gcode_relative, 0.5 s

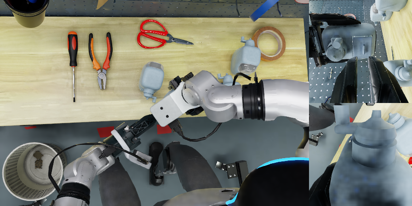R 232 8 154, 0 0 -100, 81 59 0, 60. L 189 67 142, 59 -81 0, 0 0 -100, 14. Camera 148 202 876, 10 -18 -98, 0 -98 18

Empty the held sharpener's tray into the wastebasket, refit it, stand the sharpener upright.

T1 G91 G1 X0.0 Y0.0 Z0.0 A0.0 B0.0 C0.0 S19.7
T2 G91 G1 X13.4 Y-14.0 Z-0.8 A0.4 B0.6 C-0.5 S15.0
